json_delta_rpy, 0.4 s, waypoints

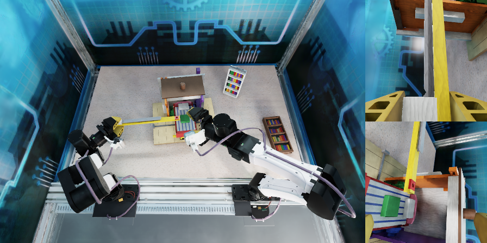R 236 -25 227, 58 72 -38, 39 16 91, 92. L 272 290 167, 75 -66 -6, -11 -4 -99, 38. Camera -152 -7 942, 48 2 -88, 0 -100 -2

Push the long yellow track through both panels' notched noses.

{"right": {"position": {"x": -16.1, "y": 27.5, "z": 17.5}, "rotation": {"roll": 2.8, "pitch": -9.9, "yaw": 3.1}, "grip": 1.00}, "left": {"position": {"x": 9.7, "y": 11.7, "z": 26.1}, "rotation": {"roll": 2.7, "pitch": -6.6, "yaw": 1.5}, "grip": 0.00}}
